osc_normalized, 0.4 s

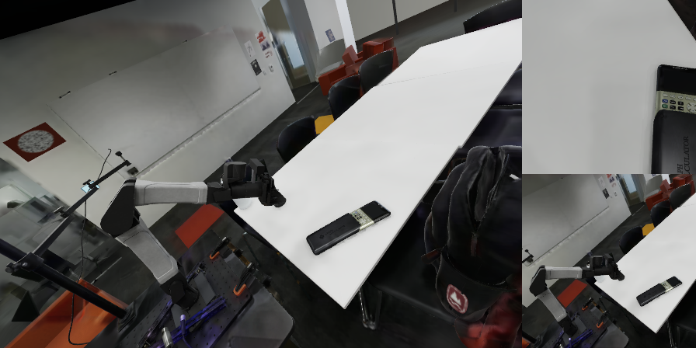R 446 -75 187, 77 -28 -57, -33 -94 1, 23. Camera 190 -600 618, 37 81 -45, 68 -57 -47

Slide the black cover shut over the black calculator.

[0.145, -0.113, -0.210, -0.016, -0.040, -0.132, 0.63]
